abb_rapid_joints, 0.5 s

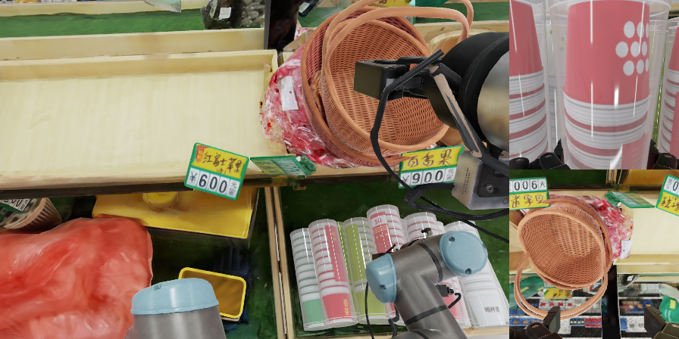R joints 92 -110 63 -101 -92 1, 395 -165 807, 85 0 -53, 0 100 0, 88. L joints 15 -57 71 -109 -73 -71, 394 -353 202, 32 -2 -95, 6 100 0, 76. Camera 94 21 1046, 59 -3 -81, -6 -100 0
T_ROB_R: MoveAbsJ [92.4,-110.0,62.9,-100.8,-92.1,1.4], vmax, fine, tool0;
T_ROB_R: g_MoveTo 87.6;
T_ROB_L: MoveAbsJ [14.9,-57.1,70.5,-109.3,-72.7,-70.9], vmax, fine, tool0;
T_ROB_L: g_MoveTo 76.2;

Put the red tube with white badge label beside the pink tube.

T_ROB_L: MoveAbsJ [14.5,-74.5,83.1,-110.8,-73.7,-72.4], vmax, fine, tool0;
T_ROB_L: g_MoveTo 35.6;
